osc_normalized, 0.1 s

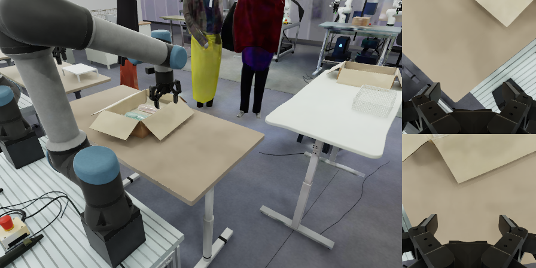R 435 -254 210, 0 0 -100, 97 -22 0, 85. L 328 413 314, 1 2 -100, -66 -75 -2, 85. Camera -257 -999 664, 67 53 -52, 62 -78 0

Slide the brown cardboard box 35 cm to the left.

[0.000, 0.003, -0.001, 0.000, 0.002, 0.005, -0.99, 0.000, 0.000, 0.000, 0.000, 0.000, 0.000, -1.00]
